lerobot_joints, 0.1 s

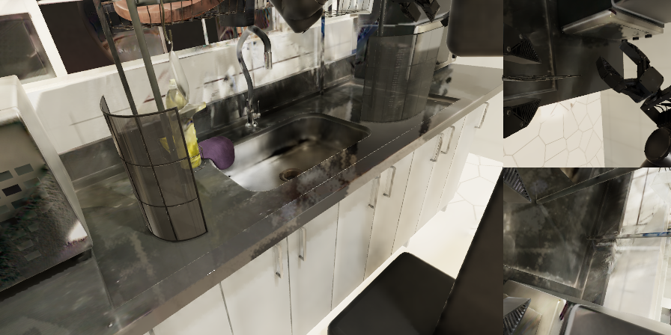R joints 34 -9 -60 -137 -4 39 75, 264 -452 278, 75 30 -60, 38 -93 1, 103. L joints -58 19 -66 -131 73 67 7, 204 -212 336, -10 -78 -62, -99 12 1, 44. Camera -272 788 462, 71 -47 -53, -60 -80 -10
{"right_j1.pos": 34.3, "right_j2.pos": -8.6, "right_j3.pos": -59.6, "right_j4.pos": -137.0, "right_j5.pos": -3.7, "right_j6.pos": 39.4, "right_j7.pos": 74.7, "right_grip.pos": 100, "left_j1.pos": -58.0, "left_j2.pos": 18.6, "left_j3.pos": -65.6, "left_j4.pos": -131.4, "left_j5.pos": 72.6, "left_j6.pos": 67.2, "left_j7.pos": 6.5, "left_grip.pos": 42}

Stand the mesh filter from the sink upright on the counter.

{"done": true}
